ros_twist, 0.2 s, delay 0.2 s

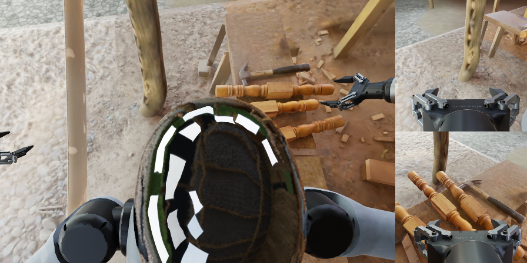R 425 -445 210, 49 53 -70, 78 -62 8, 102. L 297 563 192, 69 -40 -60, -50 -86 0, 102. Camera -45 17 894, 44 -2 -90, -4 -100 0

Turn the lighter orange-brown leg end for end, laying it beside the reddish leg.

right_twist: {linear: {x: 0.072, y: 0.239, z: -0.086}, angular: {x: -0.50, y: 0.26, z: 0.66}}
right_gripper: {position: 0.102}
left_twist: {linear: {x: 0.000, y: 0.000, z: 0.000}, angular: {x: 0.00, y: 0.00, z: 0.00}}
left_gripper: {position: 0.102}
